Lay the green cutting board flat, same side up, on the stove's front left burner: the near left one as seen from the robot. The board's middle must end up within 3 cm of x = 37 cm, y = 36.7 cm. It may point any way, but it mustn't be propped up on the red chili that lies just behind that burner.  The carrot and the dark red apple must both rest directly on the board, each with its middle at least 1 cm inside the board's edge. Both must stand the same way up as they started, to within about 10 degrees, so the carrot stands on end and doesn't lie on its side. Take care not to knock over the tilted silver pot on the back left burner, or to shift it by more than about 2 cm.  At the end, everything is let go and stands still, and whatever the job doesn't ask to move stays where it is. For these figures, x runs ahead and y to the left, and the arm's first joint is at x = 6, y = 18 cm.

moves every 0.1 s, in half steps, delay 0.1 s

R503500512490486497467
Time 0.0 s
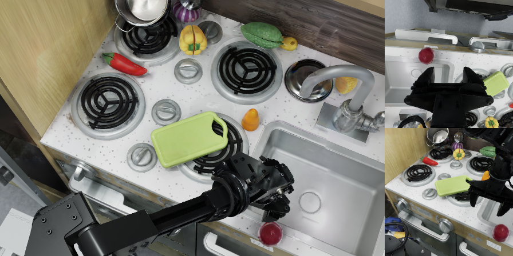C566 R523691301493600506406491532051

R505500525480474496467
R507498543476466495480
R506500553474466497500
R508500557474468497500
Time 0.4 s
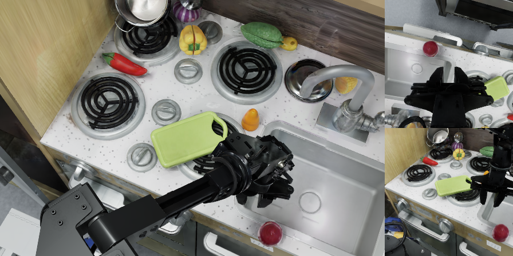C566 R525690306497600494401498517019

R508500557474466497500
R508502557472466497500
R506502555472466497500
R506504557474466495500
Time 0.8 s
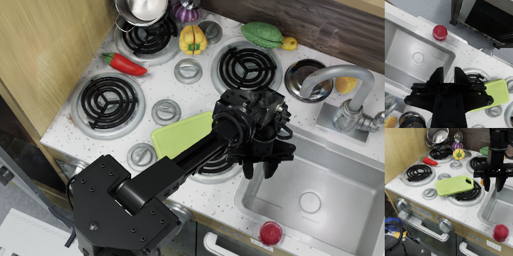C566 R527689314503598479400502497019

R506504557474466495500
R502508557474468497500
R500512556476470497500
R498510536486482499500
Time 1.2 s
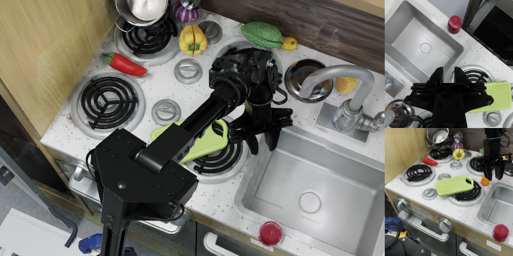C566 R530689326513592463404503473019

R491520525494492499500
R489526523
R487528527
R488524523
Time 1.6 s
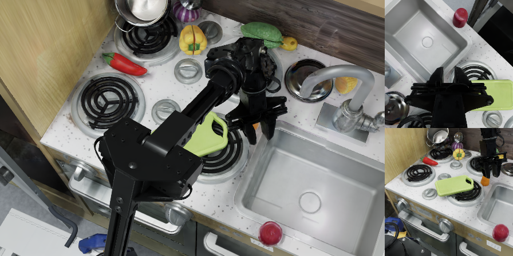C566 R529692331515590460406501467019

R490518519
R495512513
R493514511
R491514511
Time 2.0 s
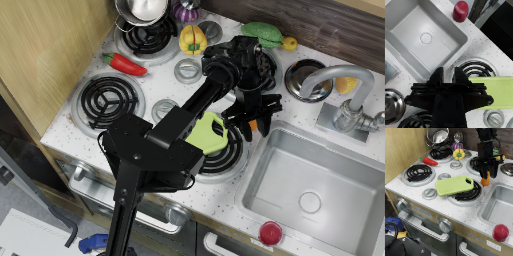C566 R529695333515590459406501466019

R489518511
R489518511
R489518509
R493512507
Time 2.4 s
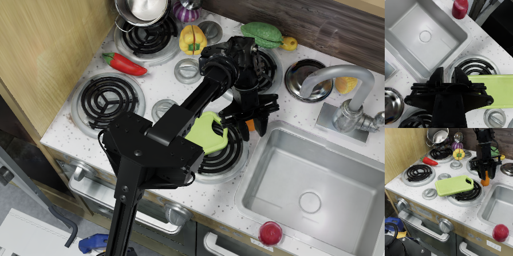C566 R528697334516590459406501466019

R493508505
R496508504
R496506504
R493506505
R493508505
R498506504
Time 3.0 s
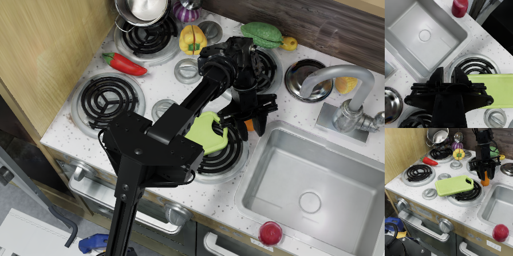C566 R527698334516590459406501466019

hold
hold
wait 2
R489502505
R479506512
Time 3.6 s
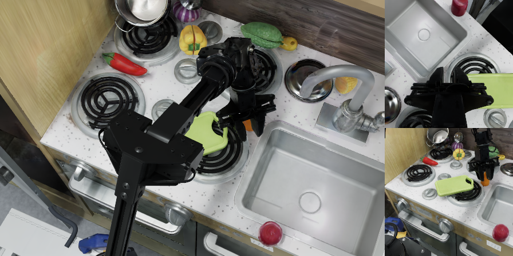C566 R527698334516590459406501466019

R466512520
R459514524
R470510519
R478504514
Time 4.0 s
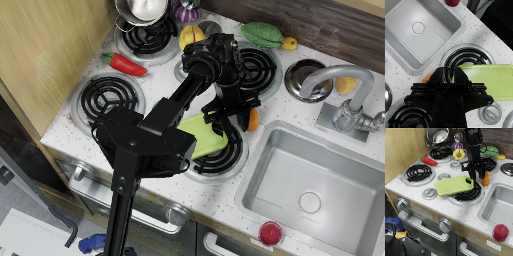C566 R520701338517590459406501465019

R483504510
R487508511
R491512509
R496514504
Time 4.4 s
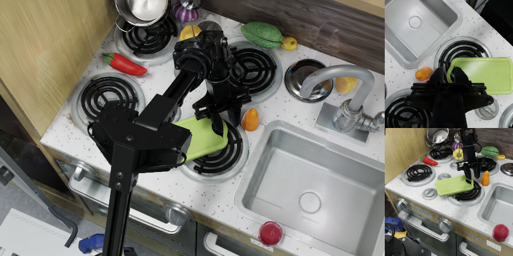C566 R517702340517590459406502465019

R500514502
R500512502
R500512502
R500514502
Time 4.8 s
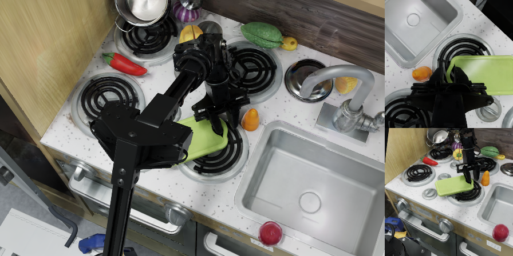C566 R517705341517589459406501465019

R500512502
R500504502500502500482
R500502502500502500482
R500502500500500500489
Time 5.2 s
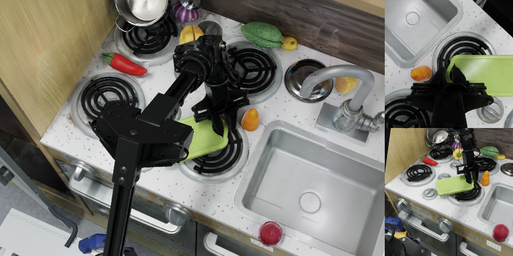C566 R517706341517590459406502466012

R500502500500500500489
R502502500500500500489
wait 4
R500494500
R500484500
R500478500500504500490
R500470500
R490456501500518502490
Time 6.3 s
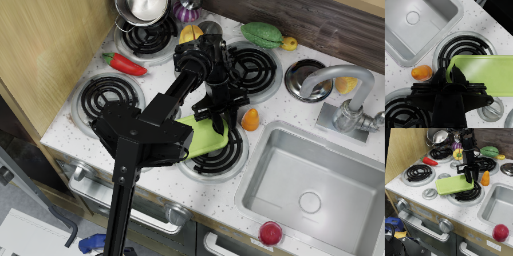C566 R517706341517590459406502466011

R476444501498534502490
R457454511500532498490
R440474516502524498490
R424484516500520502490
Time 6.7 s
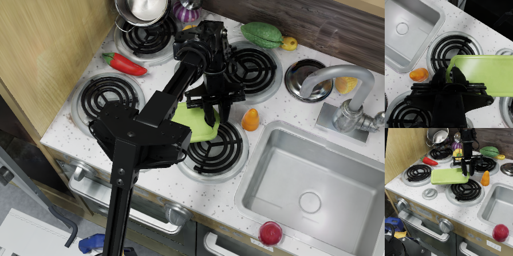C566 R511700342507589456401501487011

R449484511500510502490
R455488509500510500490
R440490512500520500490
R428492514500520500490
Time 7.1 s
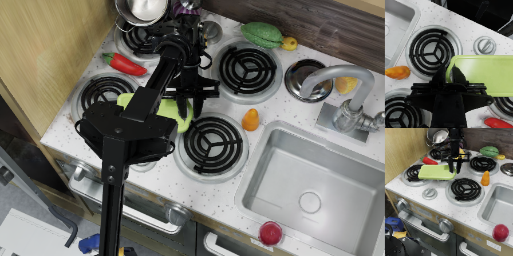C566 R500700345501590456400501500011

R449494509498510500490
R453496507498506502490
R449500509500512502490
R453504507498510502490
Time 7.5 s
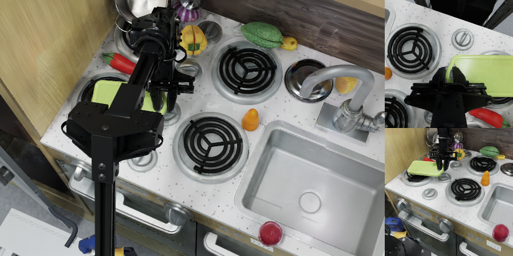C566 R488700348496590457401501511011

R455502507498504502490
R471500505498502500490
R484506502
R490510501
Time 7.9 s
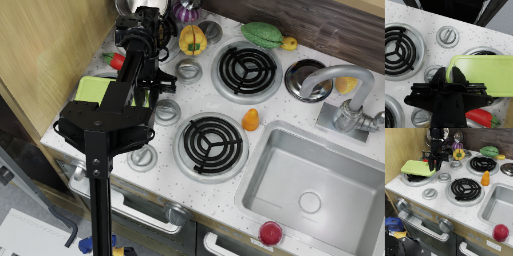C566 R481702350494590456401501515011

R492512499
R492510501
R494508501
R494504499
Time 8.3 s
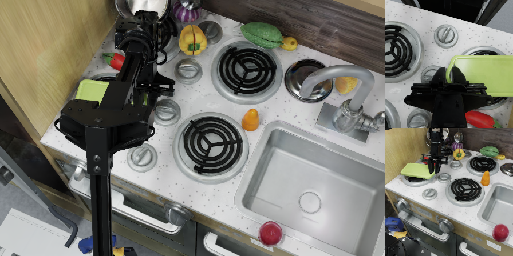C566 R481705350494589455401501515011

R494504499
R496508500
R496506500
R496500498
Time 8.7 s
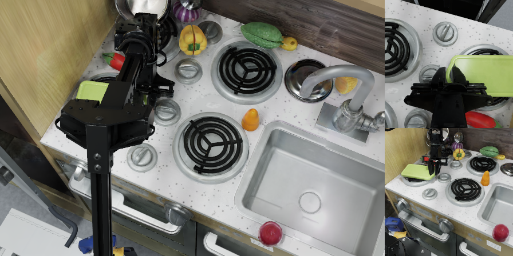C566 R480706350494589455401501515011

R496500498
R496500498
R496500498
R496500498
hold
R498500500502500502514
R498500502502500500505
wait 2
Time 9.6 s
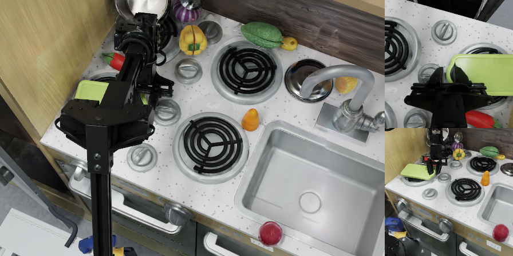C566 R480707351494590457401500515018

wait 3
R500486500
R502474500
R502454502504496500500
R500436502508494501500
R528440501516488502535
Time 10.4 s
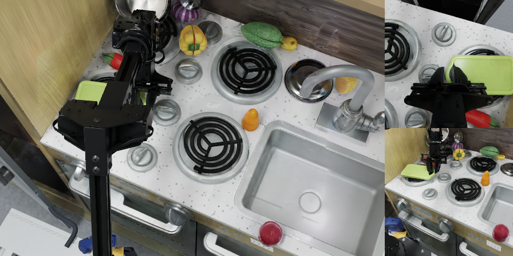C566 R479703351494590458401500515016

R555452498520482502535
R555468492516488500522
R569482491518492500500
R575490492520486502500
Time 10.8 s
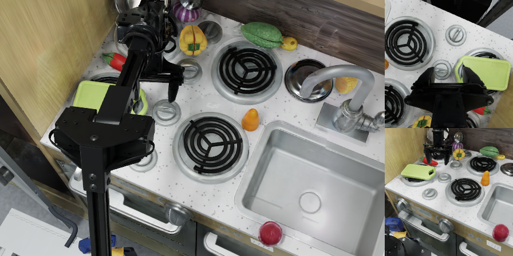C566 R487695351497595468400498503050

R577488492520488500500
R580490488518488500500
R578490488520486500500
R576492488518488500500
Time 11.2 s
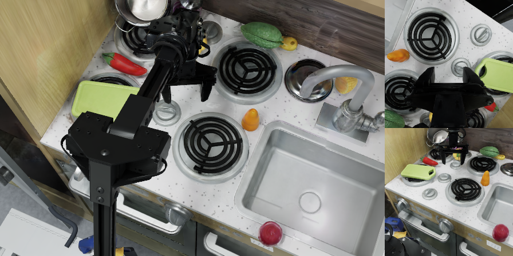C566 R501694350499598482401497490051

R578492488518490500500
R579492490520488500500
R574494488518488502500
R545494489510496501500
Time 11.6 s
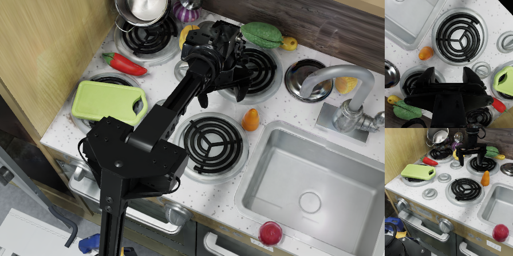C566 R516694349500600495402499479051

R537498492506500499500
R539500496508496501500
R541502494506498501500
R541500492504500498500
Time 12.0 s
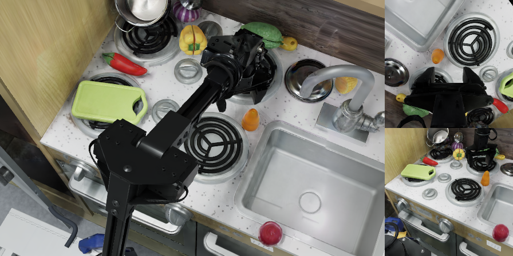C566 R522694347499600499403499476051

R532500499
R526502499504500500500
R518500498
R514504500
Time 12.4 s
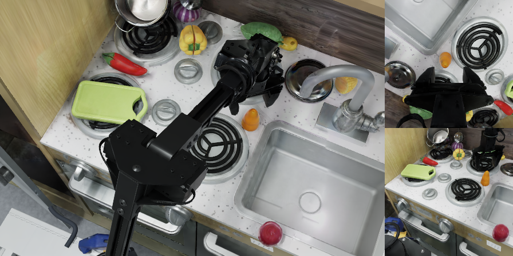C566 R527694347499600501403500475051

R512508501
R510512501
R510514499
R508508499
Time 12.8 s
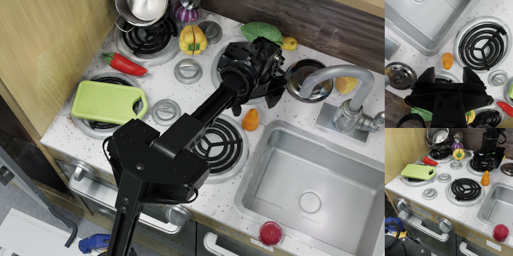C566 R528696347500600502403500475051

R506502499
R506500497
R504502496
R506500497
R506500499
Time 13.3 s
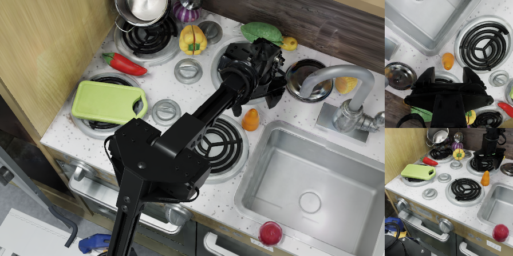C566 R528697347500600502403500475051

R506500499
hold
hold
hold
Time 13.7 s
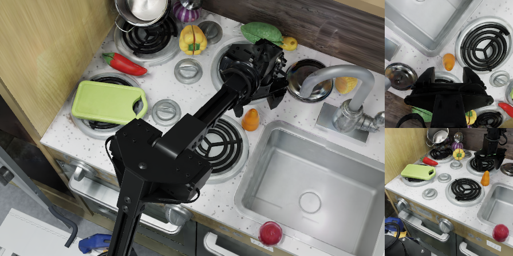C566 R529697347500600502403500475051

hold
R498512500
R496524498
R496530496
R495534493
R494528495
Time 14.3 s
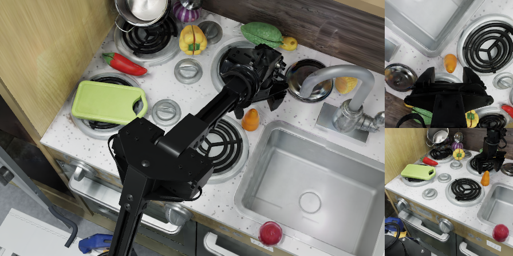C566 R529700347501600504403502475051

R494524495
R494520495
R494518497
R496516500
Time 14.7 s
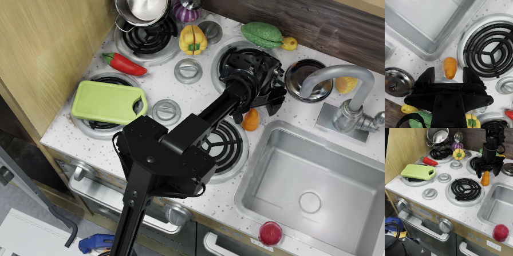C566 R529704347501600504403502476051

R496518500
R494518497
R496510498500500500460
R494506497498498500460
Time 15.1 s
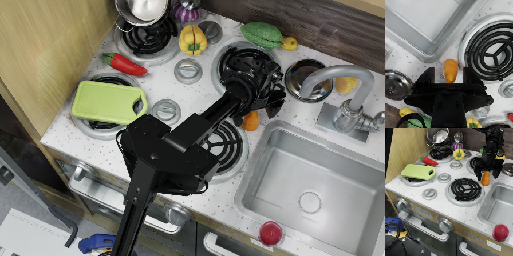C566 R529707347501600504403502476044

R494504497498498502464
R494502497498500502477
R494502499498500500479
R496502498498500500479
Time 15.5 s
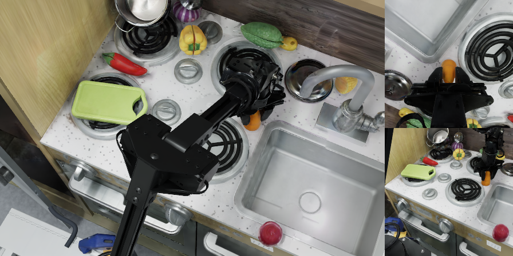C566 R529707347501600504403502475022

R496502498498498502479
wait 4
R498490498500498500490
R498476500500496500490
R490450501500492500490
R482426502500492500490
R459434508504494498490
R436460515504494496490
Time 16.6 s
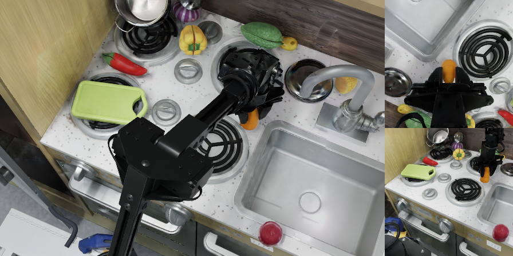C566 R528702345499600501404499473022

R424474514502492498490
R426482514502492498490
R428486512
R426488510502494498490
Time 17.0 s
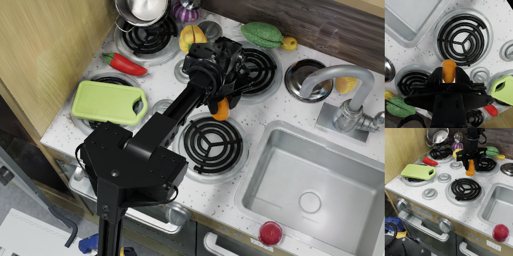C566 R513697348499600501405499469022

R424490512504492498490
R426490514504494498490
R428490512504494498490
R426492512504494498490
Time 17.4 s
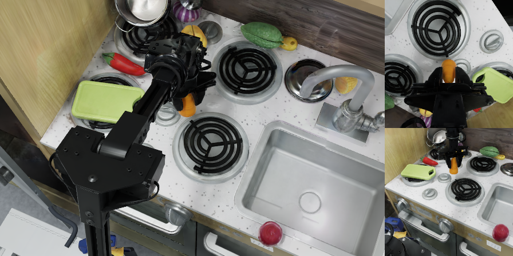C566 R498696349499600500406499466022

R424490512504494500490
R426492512504492500490
R426492512504494498490
R424492512504494500490
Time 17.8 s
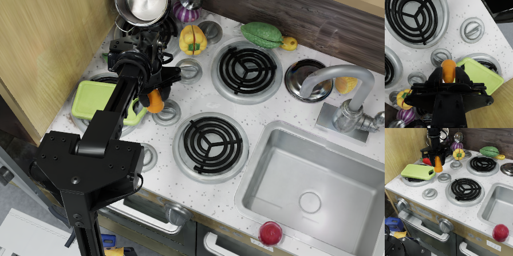C566 R484696351499600500407499463022

R424492512504492500490
R430492513504496498490
R438496514504496500490
R449498511504496500490
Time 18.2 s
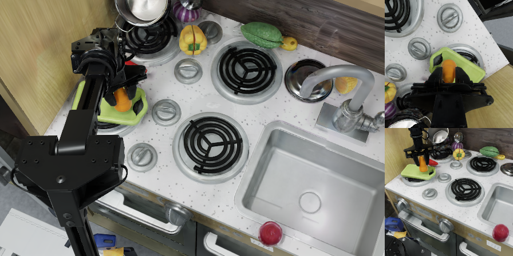C566 R470696352499600500408499461022

R461494512
R469496511
R479504510
R487510509
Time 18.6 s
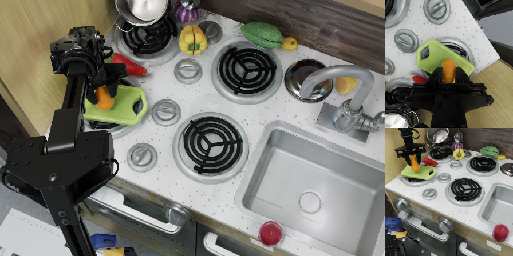C566 R463697352499600501409499460022

R489510509
R489508507
R489506507
R491510507
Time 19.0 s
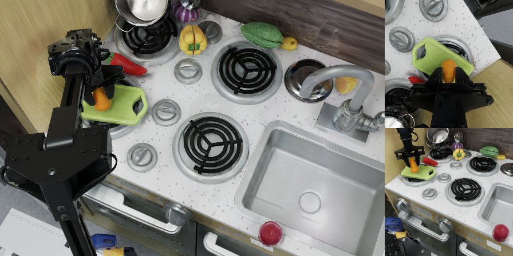C566 R462699353499600501408499460022

R493512505
R495506506
R495502506
R495502506
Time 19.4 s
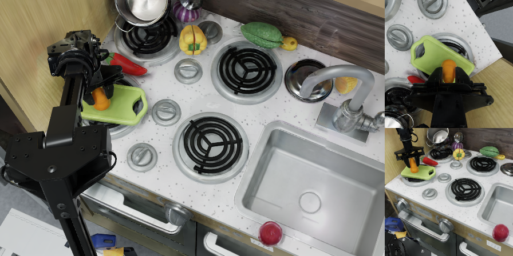C566 R461700354499600502408500460022

R495502506
R495502506
R496502504
R496502504
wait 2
